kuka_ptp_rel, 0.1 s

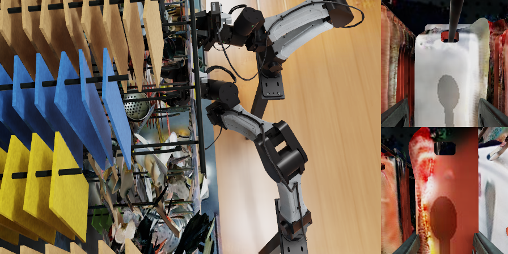R joints 12 46 20 48 11 -4, 304 -251 772, 93 0 37, 0 -100 -1, 43. L joints -56 115 77 76 -51 30, 385 -66 789, 92 2 39, 1 -100 3, 61. Camera 327 534 1895, -2 -39 -92, -100 6 0

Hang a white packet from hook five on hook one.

R: GRIP(0.0)
L: PTP_REL {A1 0.31, A2 0.16, A3 0.30, A4 -0.44, A5 0.35, A6 -0.32}
L: GRIP(61.6)
